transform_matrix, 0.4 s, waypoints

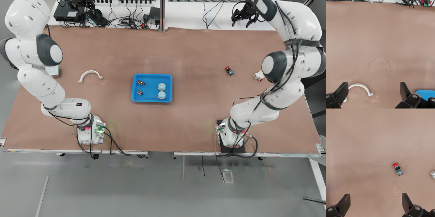R 558 -495 434, -3 3 -100, -2 -100 -3, 84. L 630 499 436, 12 -4 -99, 6 -100 5, 84. Camera -313 -11 1170, 37 0 -93, 2 -100 1
right matrix: 0.999 -0.021 -0.026 0.558 -0.021 -0.999 0.030 -0.495 -0.027 -0.029 -0.999 0.434; gripper: 0.084
left matrix: 0.991 0.056 0.118 0.630 0.061 -0.997 -0.044 0.499 0.115 0.051 -0.992 0.436; gripper: 0.084

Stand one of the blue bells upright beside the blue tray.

right matrix: 1.000 -0.027 -0.004 0.491 -0.027 -0.999 0.024 -0.359 -0.004 -0.024 -1.000 0.347
